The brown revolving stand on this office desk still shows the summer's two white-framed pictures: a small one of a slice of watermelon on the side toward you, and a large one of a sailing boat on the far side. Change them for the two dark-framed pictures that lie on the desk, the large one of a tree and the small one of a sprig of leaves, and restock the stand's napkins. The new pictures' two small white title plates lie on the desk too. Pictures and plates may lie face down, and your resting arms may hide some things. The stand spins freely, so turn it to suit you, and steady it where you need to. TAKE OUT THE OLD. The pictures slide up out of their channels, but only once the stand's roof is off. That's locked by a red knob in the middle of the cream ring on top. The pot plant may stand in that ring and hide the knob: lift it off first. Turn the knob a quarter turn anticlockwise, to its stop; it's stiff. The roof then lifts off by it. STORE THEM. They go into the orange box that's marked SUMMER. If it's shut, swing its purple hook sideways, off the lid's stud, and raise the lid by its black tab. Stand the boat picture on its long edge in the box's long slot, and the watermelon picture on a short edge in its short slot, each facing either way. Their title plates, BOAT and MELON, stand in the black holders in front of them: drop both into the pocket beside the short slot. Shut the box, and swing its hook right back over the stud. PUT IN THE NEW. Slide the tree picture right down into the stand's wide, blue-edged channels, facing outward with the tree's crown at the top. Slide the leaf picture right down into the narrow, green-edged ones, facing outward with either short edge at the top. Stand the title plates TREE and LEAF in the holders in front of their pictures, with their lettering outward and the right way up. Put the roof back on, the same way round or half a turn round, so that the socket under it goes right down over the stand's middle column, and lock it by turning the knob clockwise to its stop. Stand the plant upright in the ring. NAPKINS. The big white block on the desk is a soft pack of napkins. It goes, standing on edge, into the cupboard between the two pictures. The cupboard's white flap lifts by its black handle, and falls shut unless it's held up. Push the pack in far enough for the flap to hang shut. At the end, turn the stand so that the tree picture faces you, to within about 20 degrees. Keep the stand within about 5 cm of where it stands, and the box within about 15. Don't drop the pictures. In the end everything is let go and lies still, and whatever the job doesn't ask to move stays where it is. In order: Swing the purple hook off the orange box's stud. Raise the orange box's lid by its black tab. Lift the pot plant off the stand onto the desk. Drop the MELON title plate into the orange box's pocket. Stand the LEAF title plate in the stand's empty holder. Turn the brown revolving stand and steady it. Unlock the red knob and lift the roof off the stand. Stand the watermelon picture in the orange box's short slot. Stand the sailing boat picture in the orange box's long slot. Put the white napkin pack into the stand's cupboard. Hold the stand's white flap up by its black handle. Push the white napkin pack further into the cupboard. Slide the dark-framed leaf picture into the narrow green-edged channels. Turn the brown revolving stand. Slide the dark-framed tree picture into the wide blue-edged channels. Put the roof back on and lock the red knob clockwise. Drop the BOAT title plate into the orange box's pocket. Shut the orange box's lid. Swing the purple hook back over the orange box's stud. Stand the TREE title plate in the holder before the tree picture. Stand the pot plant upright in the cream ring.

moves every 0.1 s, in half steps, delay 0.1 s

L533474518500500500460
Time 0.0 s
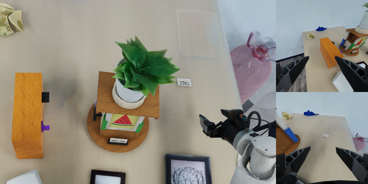C561 R608764371470559575594504535079e599757258 L438728331524557578596499471080e443721212

L564448534500500500460
L553458526501504501460
L517492505500502503460
L500502500500500500466
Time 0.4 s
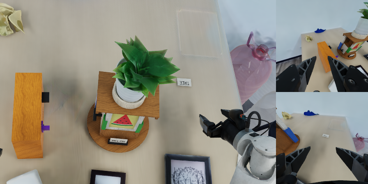C561 R608764371470559575594504535079e599757258 L446722335524557579596499471027e439719215

L501502499500500500483e499492496
hold
hold
hold
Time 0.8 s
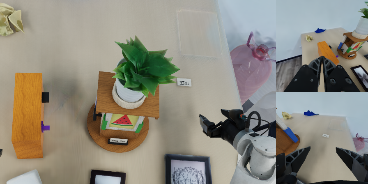C561 R608764371470559575594504535079e599757258 L446722335524557579596499471000e439718215

hold
L503498503e494494503
L507498510497502500500e487486507
L514496517496506501500e478474517
L520500525493508502500e469464526
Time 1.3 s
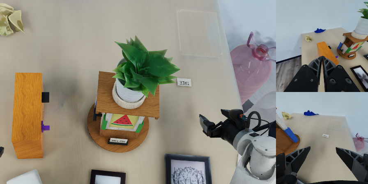C561 R608764371470559575594504535079e599757258 L447721337525558578595499470000e437716216

L527502532490510502500e462452533
L536504538489510503500e458440543
L542508540486510503500e458432552
L547516540482510505500e461422563
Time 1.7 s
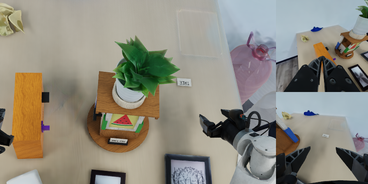C561 R608764371470559575594504535079e599757258 L454721343529563572593498464000e430706224

L549522539479510507500e466416573
L552532536475508509500e475410581
L551540533473506510500e485408591
L550548529472504515500e496408596
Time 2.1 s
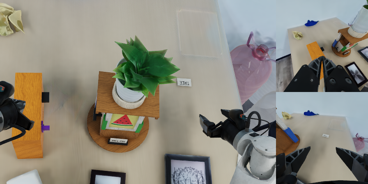C561 R608764371470559575594504535079e599757258 L463724350531573561591496459000e424691237

L547552523469502517500e510408602
L537552516469500523500e523410603
L533552509471498525500e536418601
L527558501469498526500e546426597
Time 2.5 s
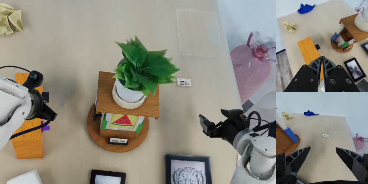C561 R608764371470559575594504535079e599757258 L473734355522587544591498458000e426672257

L520554497472496529500e555434592
L514548494475496532500e561442587
L508542491478496531500e566452578
L504536490481496529500e565460568
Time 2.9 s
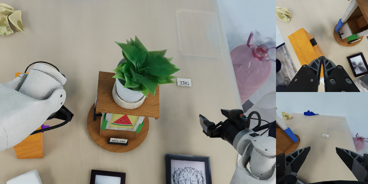C561 R608764371470559575594504535079e599757258 L478745354500597524591510460000e438657278

L503530489483496526500e562470557
L501522490488496524500e555476547
L500516492490498521500e547484537
L500512494493500516500e536490526
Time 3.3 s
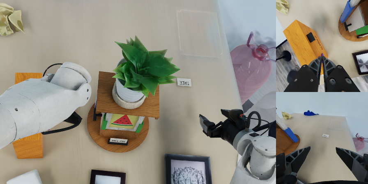C561 R608764371470559575594504535079e599757258 L479750352482597513589522461000e449651289

L499508496496498507500e520494514
L499504499e509498506
hold
hold
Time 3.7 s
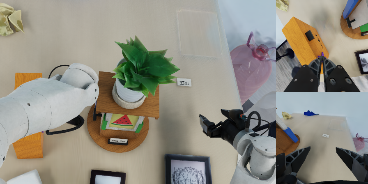C561 R608764371470559575594504535079e599757258 L479751351477597511588526461000e454650292

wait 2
L497512500
L494524500
L492532500
L492532500e514498511
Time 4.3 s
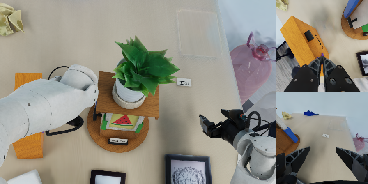C561 R608764371470559575594504535079e599757258 L478753352476597511588526461000e454651292

L493526499e521490510
L494512489
L500506477
L502504474
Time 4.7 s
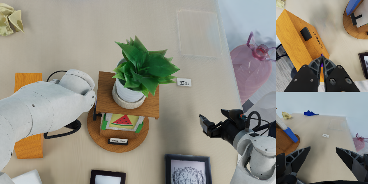C561 R608764371470559575594504535079e599757258 L477758351476597511588526461000e456650294

L502506474e511480494
L502508474e515478495
L501508476
L501510479
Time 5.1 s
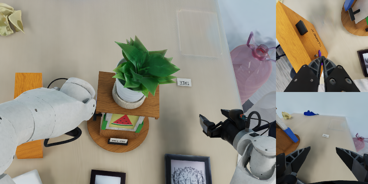C561 R608764371470559575594504535079e599757258 L478760346477597511588526461000e457647292

L501512482
L501514482
L505478489e515474490
L511442494e524454476
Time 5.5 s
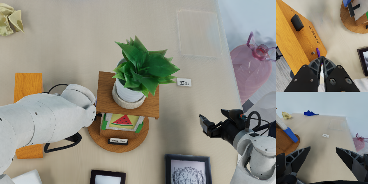C561 R608764371470559575594504535079e599757258 L478761343477597510589526461000e457646292

L509450506
L503484503
hold
hold
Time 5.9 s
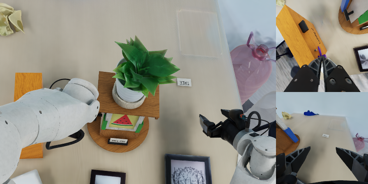C561 R608764371470559575594504535079e599757258 L479754343476597511588526461000e460641289

L500500506511506508519
L499500516526512517519
L500500517529514519514
L499500516529512519500
L499500516529512519500
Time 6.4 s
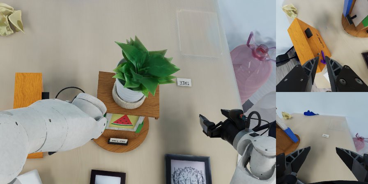C561 R608764371470559575594504535079e599757258 L479753347467590530582542462019e463639290

L497502514529514519500
L499504516529514519500
L499508513527512521500
L500510514527512521500
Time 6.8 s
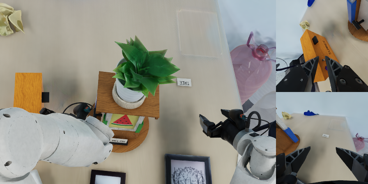C561 R608764371470559575594504535079e599757258 L478753352459575552571562467019e469640294

L502512513526512517500
L500510506514508511500
L499510504513506510500
L499504513520508511500
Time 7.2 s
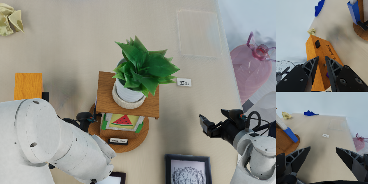C561 R608764371470559575594504535079e599757258 L478753355456560567562574474019e475645301

L499510507517508511500
L499510507516506512500
L499508510516506512500e556526526
L499508510514506511500e561522523
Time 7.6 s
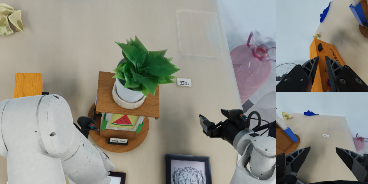C561 R608764371470559575594504535079e599757258 L478754358455546576555582482019e481651306

L499504510513506510500
L500504508511506508500
L499506507511506508500e554522513
L499506507513506507500e567522512
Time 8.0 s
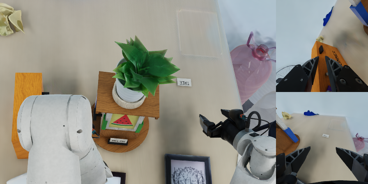C561 R608764371470559575594504535079e599757258 L478755360455536582549587489019e490656310

L500504508511506508500
L499504507511504508500
L500504508511504508500e550532506
L500506508511504508500e557532505
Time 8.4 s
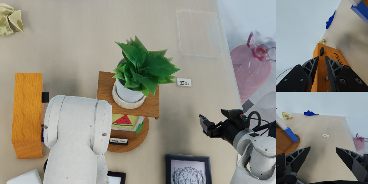C561 R608764371470559575594504535079e599757258 L477755361457525586544590495019e500661312

L502504510511506508500
L499504507511506508500
L500504508511506508500
L501506504507502504500e531524499
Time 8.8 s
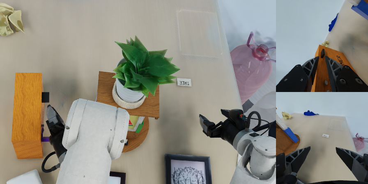C561 R608764371470559575594504535079e599757258 L477755363459515590538592502019e508667313

hold
hold
hold
hold
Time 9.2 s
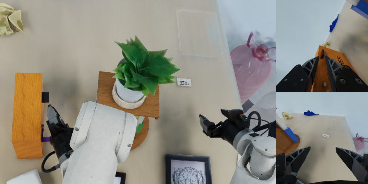C561 R608764371470559575594504535079e599757258 L478756364459513590537593504019e511670313

L496502507
L493502513
L492502514
L492502514
L493502513
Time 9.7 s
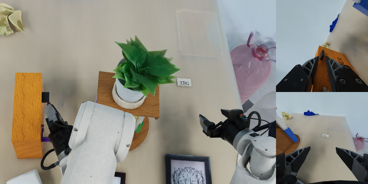C561 R608764371470559575594504535079e599757258 L477756366459513590537593504019e510670313

L493502510
L494502509
L494502509
L494502509
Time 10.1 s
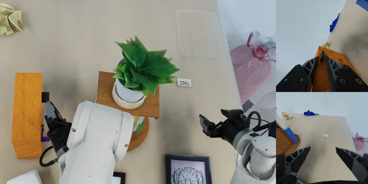C561 R608764371470559575594504535079e599757258 L476756368459513590537593504019e510671313

L494502509
L494502509e506500500
L494502509e506500500
L497500509
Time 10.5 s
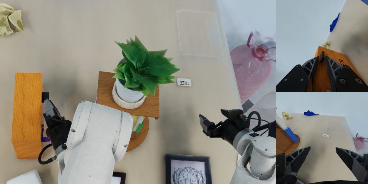C561 R608764371470559575594504535079e599757258 L475757370459513590537593504019e509671314

L497500509
L496500507
L493502507
L493502507
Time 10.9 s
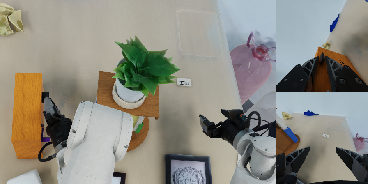C561 R608764371470559575594504535079e599757258 L474757371459513590537593504019e509671314

L496502504
hold
hold
hold
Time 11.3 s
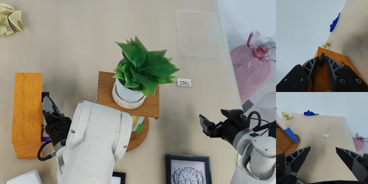C561 R608764371470559575594504535079e599757258 L474757372459513590537593504019e509671314

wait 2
L493482502501500484500
L486466500504500467500
L479452499506500462500
L477454498504500462500
L470456496504498462500
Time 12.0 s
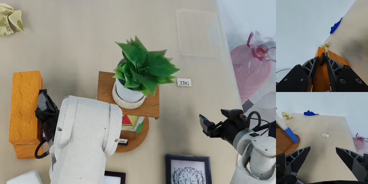C561 R608764371470559575594504535079e599757258 L471752372464520591557582505020e501661312

L467458496506498462500
L462462496505498463500
L459466496505498463500
L462470496505498469500e393464455
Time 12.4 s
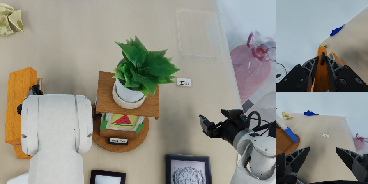C561 R608764371470559575594504535079e599757258 L465745372470527592577563506020e487649306

L467478496504498473500e395476454
L470484496504496473500
L482488499503498483500
L480490498503498483500e434498462
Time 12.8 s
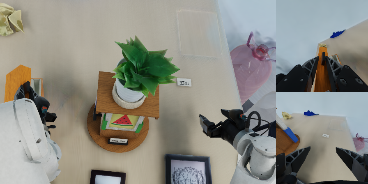C561 R608764371470559575594504535079e599757258 L459741371475531592588547508020e469644297

L476492496504498479500e416502449
L469490495504498476500
L480492498501500484500
L476492499501498484500
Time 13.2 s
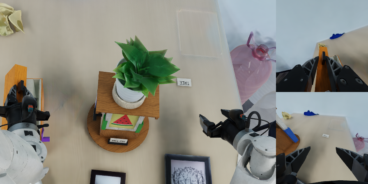C561 R608764371470559575594504535079e599757258 L455740370480533592594534508020e455645289

L473494499504498479500e434516445
L465494499504496476500e425524433
L476496499503498483500
L477496500504498484500
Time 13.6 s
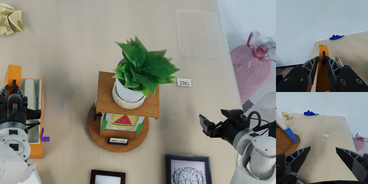C561 R608764371470559575594504535079e599757258 L451740370484534593597521509020e444647279

L474500498504498479500
L466500498504498476500e452528443
L476498499503498486500e467522457
L476500499504498484500
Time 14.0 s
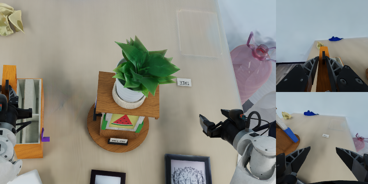C561 R608764371470559575594504535079e599757258 L447741369489535593599508509020e438651271

L477504500502500477500
L467508499502498474500
L477502500504498484500
L479506499503498486500
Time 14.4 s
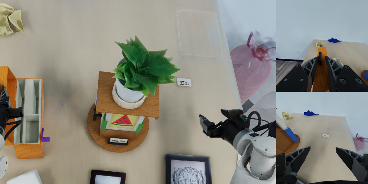C561 R608764371470559575594504535079e599757258 L442742369494535594599493509020e432656263

L482508499502498480500
L476510499502498480500
L480508500503498483500
L480508500501498484500
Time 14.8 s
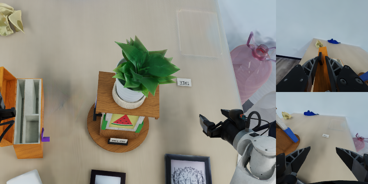C561 R608764371470559575594504535079e599757258 L438744369498534594597479509020e429662258

L484508499503500486500
L486508500501500487500
L487508499501498487500
L489504500503498489500
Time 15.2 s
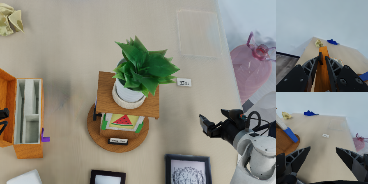C561 R608764371470559575594504535079e599757258 L436747368502533594595470509020e427666255

L490506502501498490500
L492504500501500493500
L494504500501500493500
L493506502501498493500
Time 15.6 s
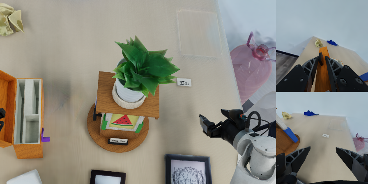C561 R608764371470559575594504535079e599757258 L434748368504532595593464509020e426669253

L494504503501500493500
L494504500501500493500
L494504500501500493500
L494506500501500490500
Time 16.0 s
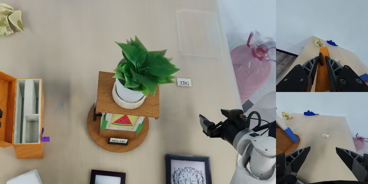C561 R608764371470559575594504535079e599757258 L433749368505531595591459509020e425672252

L494506500501498490500
L494506500501498493500
L496504501501500493500
L496506501501500493500
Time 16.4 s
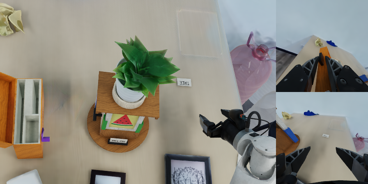C561 R608764371470559575594504535079e599757258 L432751368507531595588454509020e424675250

L496504501500500494500
hold
hold
hold
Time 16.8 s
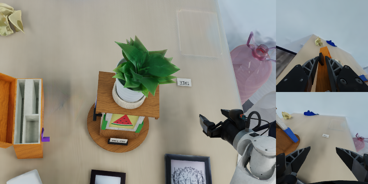C561 R608764371470559575594504535079e599757258 L431752368508531595587451509020e424677250

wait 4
L498496493501500499507
L498494487501500499507
L500496483
L500494486
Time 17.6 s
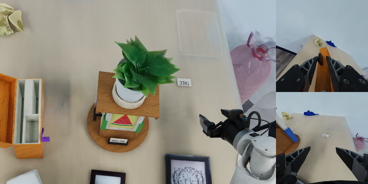C561 R608764371470559575594504535079e599757258 L431751367508530595586450509026e424675249

L501496487
L501496487
L500498489
L498498490
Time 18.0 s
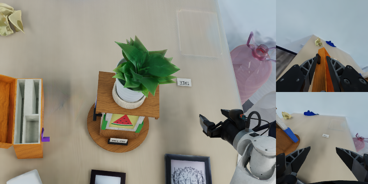C561 R608764371470559575594504535079e599757258 L431750364508529595586450508026e425672249

L498498490
L500498489
L501498490
L500498492
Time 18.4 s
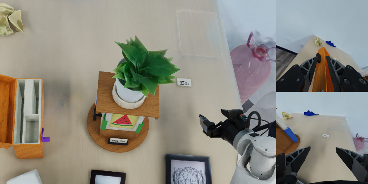C561 R608764371470559575594504535079e599757258 L431749362508530595586450508026e425669249

L498498490
L498498490
L498498490
L498498490
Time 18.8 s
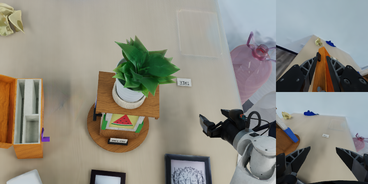C561 R608764371470559575594504535079e599757258 L430749361508530595586450508026e426668249

L498498490
L500500494
hold
hold
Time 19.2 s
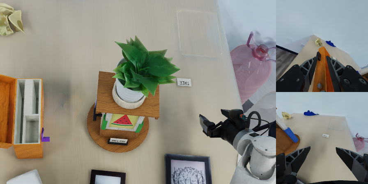C561 R608764371470559575594504535079e599757258 L430748359508530595586450508026e426666249

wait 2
L503494503500502503500e503494503
L507478515497508506500e506482508
L518454536497516509500e510468515
L529428553499524513500e517456522
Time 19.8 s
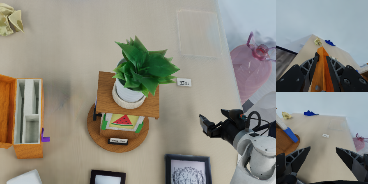C561 R608764371470559575594504535079e599757258 L431747360510531595587451507026e427664250

L548412563495530517500e525444529
L568400568492536520500e533436535
L589388569492540523500e543430539
L610390562488542524500e552430544
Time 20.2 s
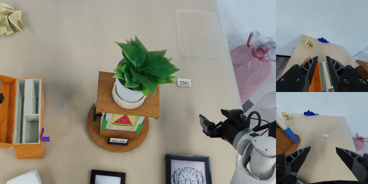C561 R608764371470559575594504535079e599757258 L441731372526537589591461490026e431654255

L634394551483544526500e560430544
L651402537482544527500e567434546
L663414521482544527500e571440544
L667430503479542527500e573448543
